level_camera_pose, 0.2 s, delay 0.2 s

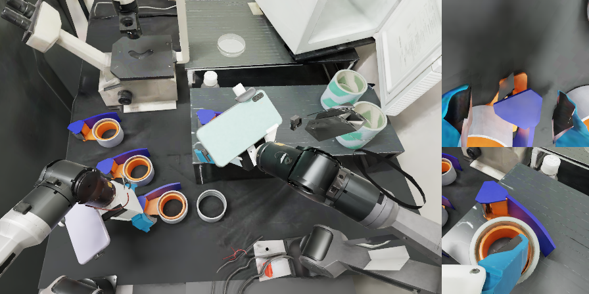R 31 524 294, -39 69 61, 80 -7 60, 109. L -176 687 163, 8 99 11, -57 -4 82, 82. Camera 714, 6 88 47, 100 -7 0
R508631324461569561580493560109 L456672291508599511443496582082

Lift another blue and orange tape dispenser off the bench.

R503626322458571556557473578110 L456672290508599511443496582027
